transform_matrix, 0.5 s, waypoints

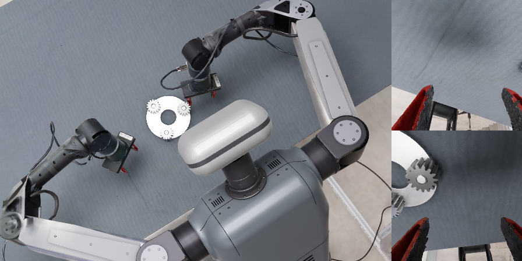R 327 -77 109, -25 9 -96, -29 -96 -2, 63. L 288 195 114, -25 -16 -96, 53 -85 1, 63. Camera 15 145 1600, 16 -10 -98, -54 -84 0
right matrix: 0.926 -0.285 -0.247 0.327 -0.271 -0.958 0.091 -0.077 -0.263 -0.017 -0.965 0.109; gripper: 0.063
left matrix: 0.813 0.527 -0.248 0.288 0.502 -0.850 -0.161 0.195 -0.296 0.006 -0.955 0.114; gripper: 0.063

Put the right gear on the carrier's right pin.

right matrix: 0.922 -0.299 -0.246 0.327 -0.287 -0.954 0.084 -0.083 -0.260 -0.006 -0.966 0.111; gripper: 0.064
left matrix: 0.813 0.527 -0.247 0.288 0.502 -0.850 -0.162 0.195 -0.295 0.008 -0.955 0.114; gripper: 0.064
